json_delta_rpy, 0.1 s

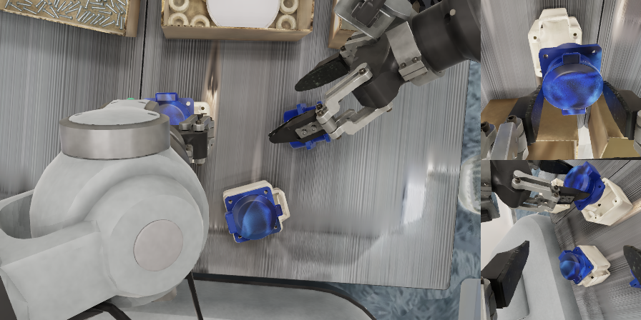R 347 -24 199, -42 64 -64, 65 -29 -71, 85. L 328 99 124, 25 4 -97, -12 99 0, 53. Camera 310 37 712, -3 -4 -100, 12 -99 4

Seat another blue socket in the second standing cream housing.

{"left": {"position": {"x": -0.3, "y": 0.2, "z": -0.3}, "grip": 0.37}}
